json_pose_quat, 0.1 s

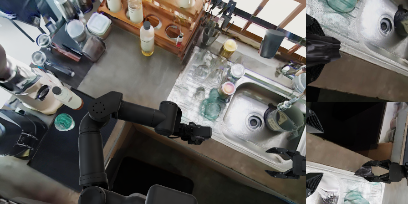R 369 -367 191, -17 68 -71, 97 23 -1, 74. L 381 -92 38, 15 -55 -82, -96 -28 1, 48. Camera 217 104 1253, 19 7 -98, 37 -93 0
{"right": {"position": [0.369, -0.367, 0.191], "rotation": [0.300, -0.576, -0.724, -0.232], "gripper": 0.074}, "left": {"position": [0.381, -0.092, 0.038], "rotation": [0.183, 0.764, -0.572, 0.236], "gripper": 0.048}}

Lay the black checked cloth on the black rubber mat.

{"right": {"gripper": 0.076}, "left": {"position": [0.383, -0.083, 0.077], "rotation": [0.181, 0.764, -0.571, 0.239], "gripper": 0.005}}
